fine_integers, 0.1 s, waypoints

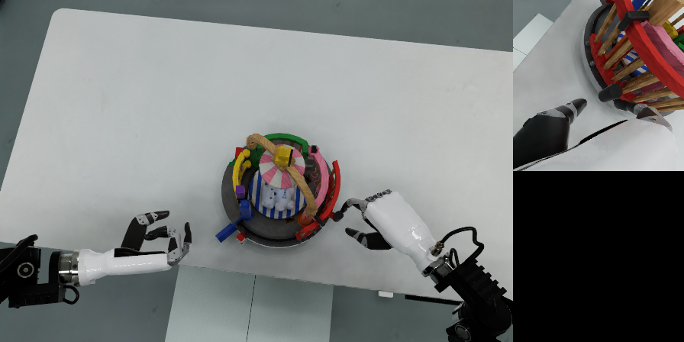R 320 -152 33, 1 72 -69, 87 33 37, 31, tips -25 134 201, -32 181 214, -39 127 163, -60 130 156, -82 134 150. L 286 161 94, 82 -31 -48, -42 -90 -13, 33, tips 28 113 189, 30 182 200, 37 127 148, 58 132 142, 80 136 135. Camera 184 -1 773, 29 4 -96, 9 -100 -1
32040,-15210,3280,-13000,-22275,-9647,3122,-2547,13391,20125,-3206,18101,21421,-3900,12739,16316,-6031,13028,15610,-8160,13385,15037,28582,16124,9406,25314,-6593,15330,3311,2829,11258,18929,2994,18151,19993,3693,12700,14822,5838,13203,14154,7955,13603,13493

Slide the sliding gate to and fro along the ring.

31990,-15238,3199,-13019,-22275,-9627,3609,-2541,13464,20091,-3212,18010,21425,-3894,12739,16302,-6031,13028,15610,-8158,13384,15032,28551,16100,9409,25208,-6706,15373,3755,2839,11349,18923,3003,18034,19994,3688,12700,14811,5838,13203,14153,7955,13603,13492
